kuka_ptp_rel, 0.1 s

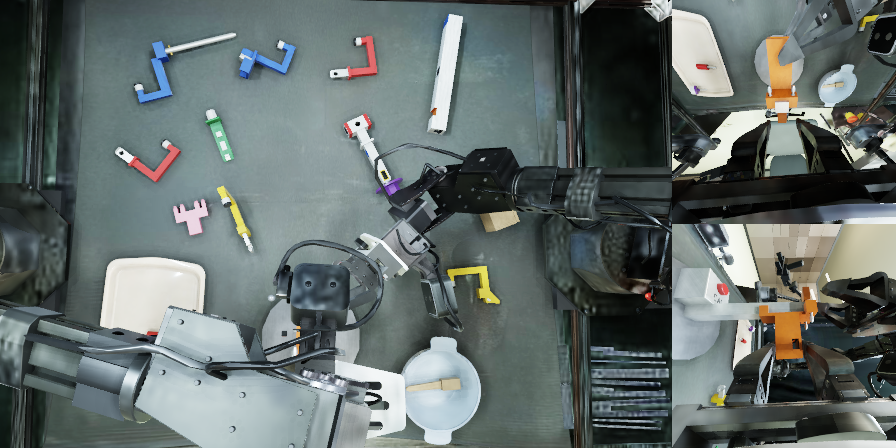R joints -15 16 38 117 73 120, -74 -6 174, -70 71 1, 0 -2 100, 36. L joints -11 27 -40 -12 99 -104, -156 1 239, -21 0 -98, -3 -100 0, 38. Camera -3 -2 699, 7 -5 -100, 0 -100 5

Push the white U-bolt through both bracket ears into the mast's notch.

R: PTP_REL {A1 -0.11, A2 0.06, A3 -0.04, A4 -0.18, A5 0.11, A6 0.04}
R: GRIP(0.0)
L: PTP_REL {A1 -0.45, A2 0.90, A3 -3.21, A4 2.01, A5 3.95, A6 -1.95}
L: GRIP(44.7)
